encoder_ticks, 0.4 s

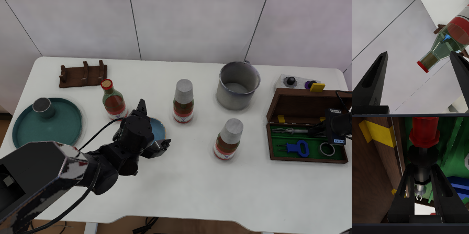R joints -22 144 -95 35 20 68, 428 -444 29, 23 28 -93, -97 1 -24, 21. L joints -41 118 -43 -42 40 103, 397 122 172, 91 5 -41, -36 57 -74, 76. Camera 52 -4 790, 48 2 -88, 4 -100 0
1797,3690,968,2445,2281,2817,21,1579,3389,1553,1567,2498,3223,76

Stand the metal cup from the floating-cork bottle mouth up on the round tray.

1798,3693,966,2448,2280,2817,0,1425,3635,1137,1787,2765,3541,78
